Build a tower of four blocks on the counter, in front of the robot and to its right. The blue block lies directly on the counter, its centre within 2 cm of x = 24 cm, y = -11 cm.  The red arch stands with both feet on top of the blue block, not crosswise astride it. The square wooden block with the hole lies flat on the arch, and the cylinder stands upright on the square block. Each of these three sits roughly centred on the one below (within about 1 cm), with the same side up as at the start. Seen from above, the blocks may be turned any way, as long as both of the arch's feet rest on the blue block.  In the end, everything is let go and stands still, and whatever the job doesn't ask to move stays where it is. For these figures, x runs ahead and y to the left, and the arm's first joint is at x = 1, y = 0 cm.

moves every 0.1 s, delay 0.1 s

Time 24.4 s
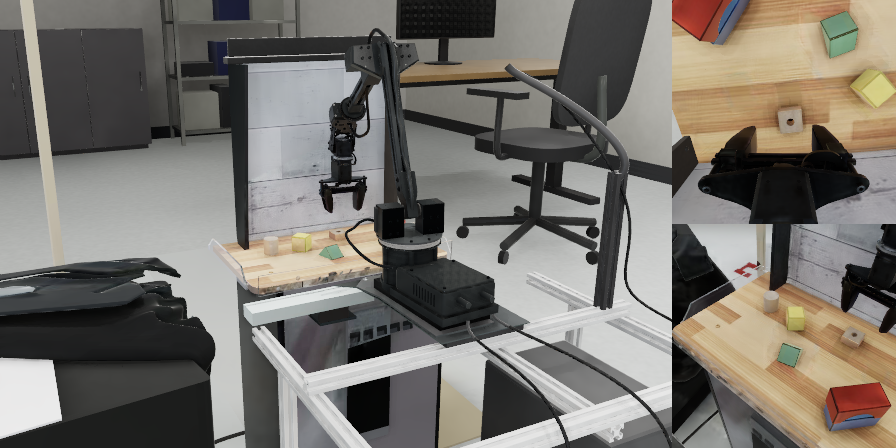C517 R503596586501600500406501467051

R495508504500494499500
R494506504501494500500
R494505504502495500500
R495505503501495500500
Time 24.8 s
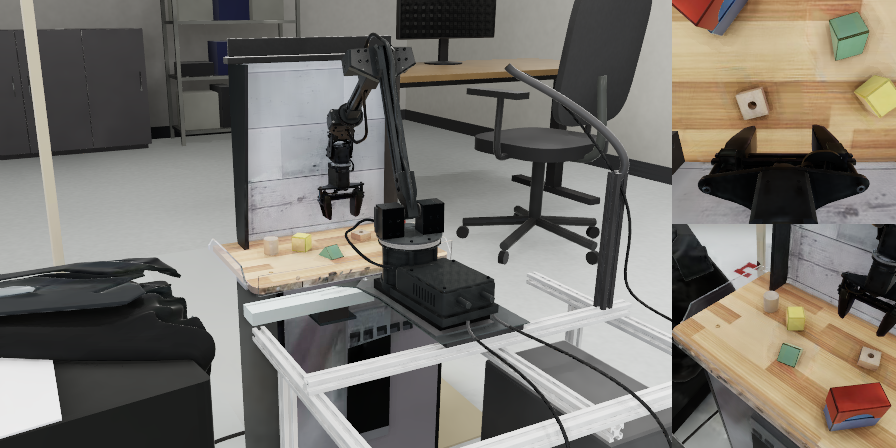C517 R502599587501600500408501462051

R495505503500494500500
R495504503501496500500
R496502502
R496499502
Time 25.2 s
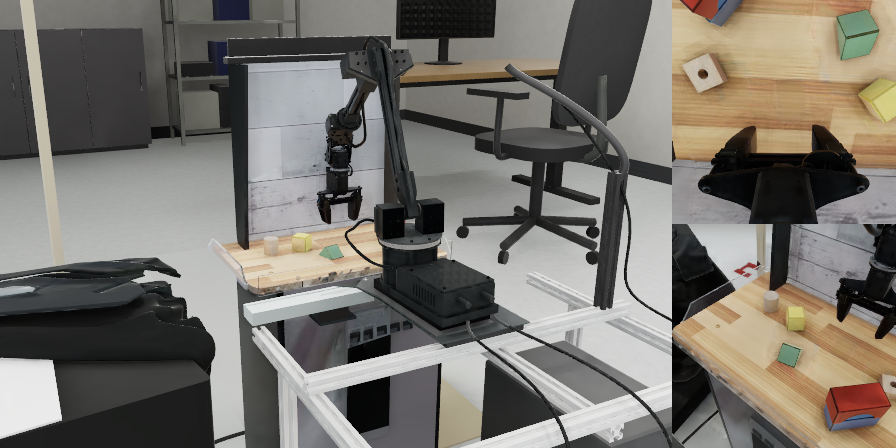C517 R502601587501600500410501457051

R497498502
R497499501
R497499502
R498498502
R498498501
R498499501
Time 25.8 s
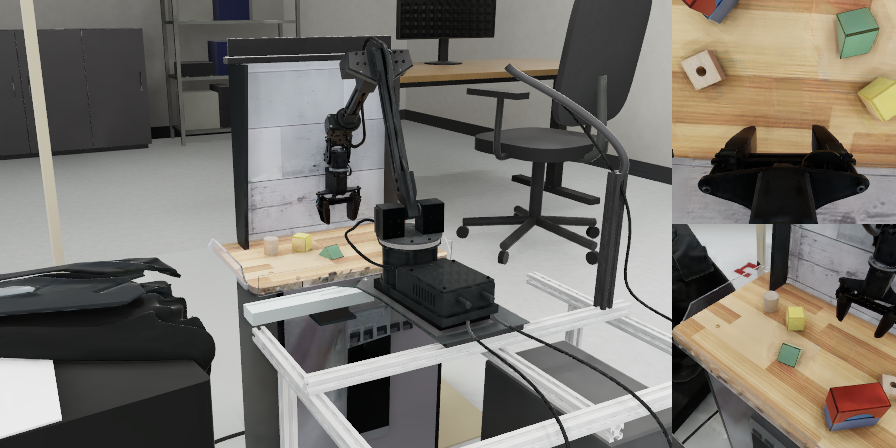C517 R501601587501600500410501457051

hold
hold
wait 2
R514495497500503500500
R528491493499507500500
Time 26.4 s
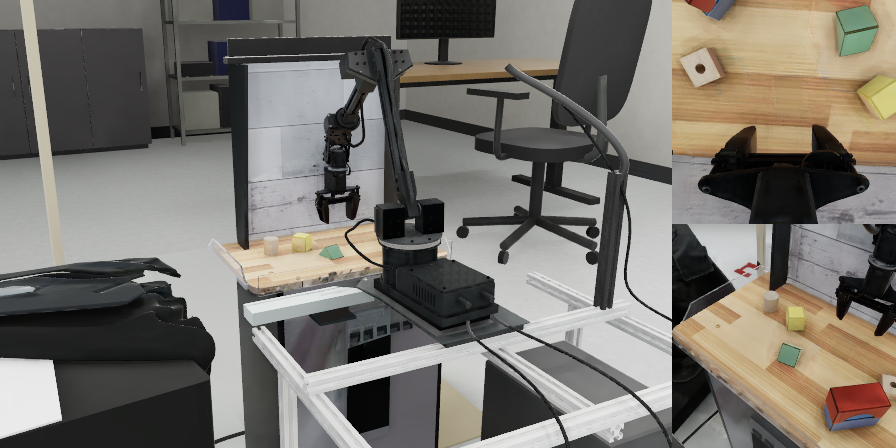C517 R501600588501600501410501456051

R526491493499507500500
R532494495500508500500
R532498493500507500500
R531499492500507500500
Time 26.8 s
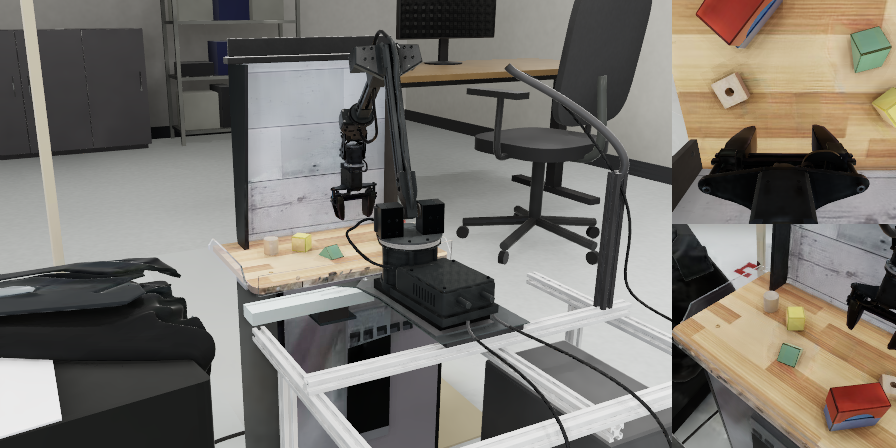C517 R514598585501600500406501465051

R521499496501505500500
R517501496500504500500
R516503495500504500500
R516503495500505500500
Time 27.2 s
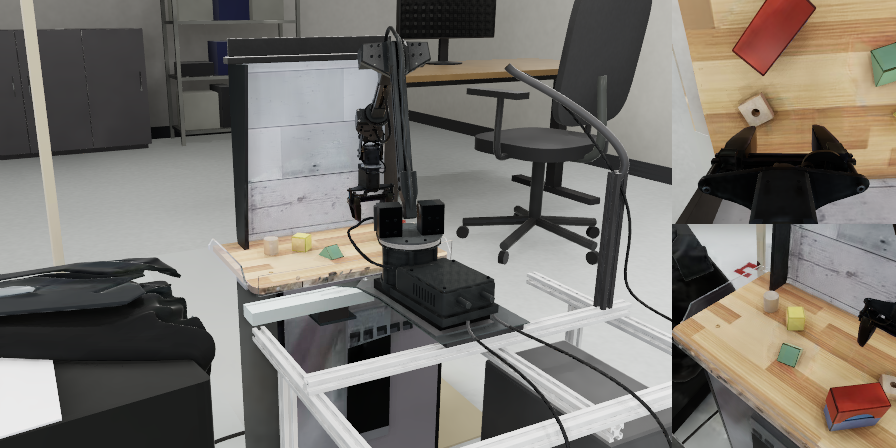C517 R520599583501600500405501469051

R514502497500504500500
R511502497
R510502497500503500500
R510502496500503500500
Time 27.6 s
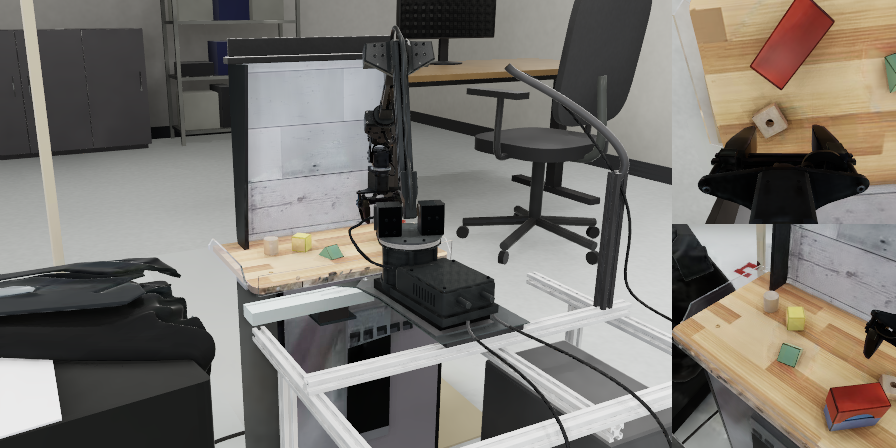C517 R523600583501600500404501471051

R510502497
R510502496500503500500
R506500497
R503500498
